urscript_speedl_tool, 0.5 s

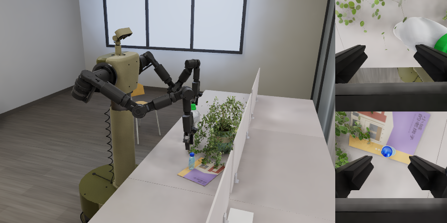R 131 795 1581, 8 100 -3, -36 0 -93, 61. L 208 748 2148, -2 100 -2, -32 -3 -95, 78. Camera 958, 0 34 94, 100 0 0

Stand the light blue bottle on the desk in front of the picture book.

speedl(in_tool([0.006, -0.007, 0.002, -0.01, 0.02, 0.00]), a=5) # right
rq_move(54) # right
speedl(in_tool([0.000, 0.000, 0.000, 0.00, 0.00, 0.00]), a=5) # left
rq_move(0) # left
